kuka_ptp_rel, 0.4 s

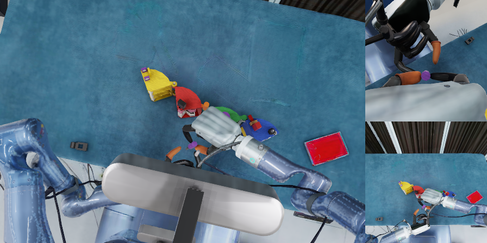R joints 75 -52 -2 -106 -97 44 38, 319 -9 256, -45 41 -79, 52 84 14, 14, tips 4 103 105, -8 117 132, -13 79 74, -29 85 66, -47 88 59. L joints -66 -85 16 -124 76 71 148, 300 4 233, 98 0 -21, -6 -96 -28, 38, tips -1 99 117, 14 134 135, 23 76 92, 36 81 76, 55 87 71. Camera 216 -5 1103, 18 4 -98, 23 -97 0

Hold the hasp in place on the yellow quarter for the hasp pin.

R: GRIP(0.0)
L: PTP_REL {A1 20.14, A2 -8.81, A3 6.22, A4 8.98, A5 11.68, A6 11.63, A7 -8.40}
L: GRIP(45.1)
